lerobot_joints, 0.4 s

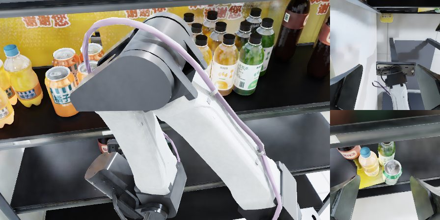R joints 64 130 24 63 66 42, 254 -44 -60, 95 -14 -28, -15 -99 -1, 83. L joints 17 71 101 -93 7 14, 188 276 311, 46 1 -89, 2 -100 0, 87. Camera -164 -32 486, 72 -11 -69, -16 -99 0
{"right_j1.pos": 63.9, "right_j2.pos": 130.0, "right_j3.pos": 23.7, "right_j4.pos": 62.7, "right_j5.pos": 66.2, "right_j6.pos": 42.0, "right_grip.pos": 95, "left_j1.pos": 17.5, "left_j2.pos": 70.7, "left_j3.pos": 100.5, "left_j4.pos": -93.3, "left_j5.pos": 7.2, "left_j6.pos": 14.4, "left_grip.pos": 100}

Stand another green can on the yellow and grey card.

{"right_j1.pos": 56.1, "right_j2.pos": 94.7, "right_j3.pos": 10.5, "right_j4.pos": 59.6, "right_j5.pos": 46.8, "right_j6.pos": 18.2, "right_grip.pos": 95, "left_j1.pos": 17.5, "left_j2.pos": 70.7, "left_j3.pos": 100.5, "left_j4.pos": -93.3, "left_j5.pos": 7.2, "left_j6.pos": 14.4, "left_grip.pos": 100}
